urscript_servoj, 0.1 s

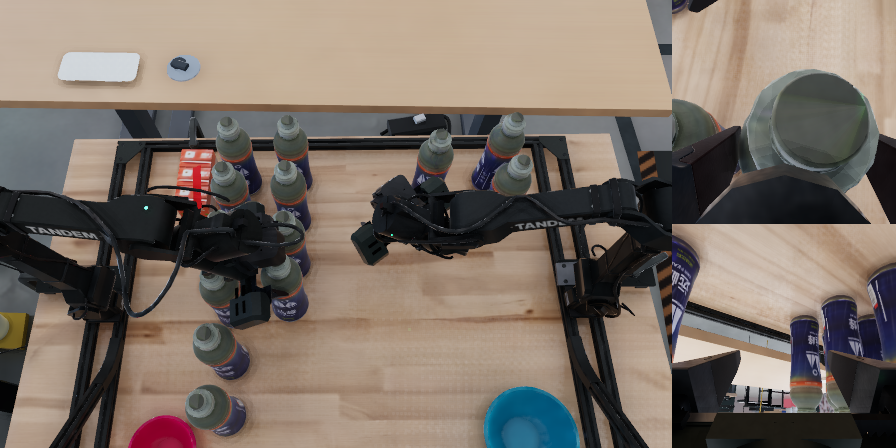R joints -6 93 68 -33 32 38, 127 -72 160, 57 40 -72, -60 80 -2, 79. L joints -4 78 71 -48 -6 -8, -9 103 224, 5 -59 -81, -100 -10 0, 63. Camera -293 4 1018, 42 1 -91, -1 -100 -1
servoj([-0.0960, 1.6276, 1.1953, -0.5720, 0.5535, 0.6581]) # right
rq_move(2) # right
servoj([-0.0680, 1.3556, 1.2478, -0.8294, -0.1045, -0.1411]) # left
rq_move(53) # left

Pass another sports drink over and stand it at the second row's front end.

servoj([-0.0822, 1.6723, 1.1091, -0.5854, 0.7684, 0.9082]) # right
rq_move(1) # right
rq_move(182) # left
